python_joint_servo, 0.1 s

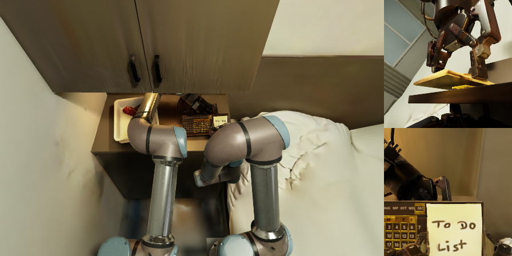R joints -76 -129 -132 56 81 184, 631 -226 86, 90 7 -43, 8 -100 0, 79. L joints -96 -155 -39 -124 36 13, 672 -221 69, -52 -76 -39, -38 62 -69, 0. Camera -87 -41 1088, 57 -2 -82, -2 -100 2
right.servo_j([-1.325, -2.256, -2.305, 0.974, 1.420, 3.218])
right.gripper.move(0.079)
left.servo_j([-1.679, -2.708, -0.688, -2.161, 0.628, 0.235])
left.gripper.move(0.000)

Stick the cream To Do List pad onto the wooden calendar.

right.servo_j([-1.326, -2.272, -2.291, 0.984, 1.416, 3.229])
right.gripper.move(0.038)
left.servo_j([-1.679, -2.707, -0.690, -2.161, 0.627, 0.234])
